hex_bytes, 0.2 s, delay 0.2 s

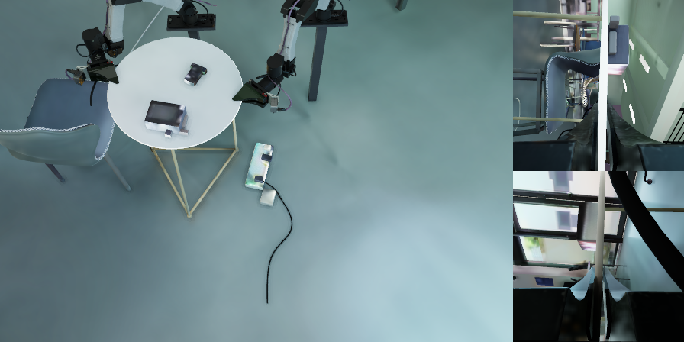R -570 1491 1108, 35 -1 -94, -6 100 -4, 7. L -109 1514 1036, -69 1 -72, 2 -100 -3, 7. Camera 2195, -2 90 44, 100 2 0

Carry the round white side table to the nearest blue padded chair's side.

80083A7FA7F980581DFFF7FC7527FC8A17FF7E5FFF
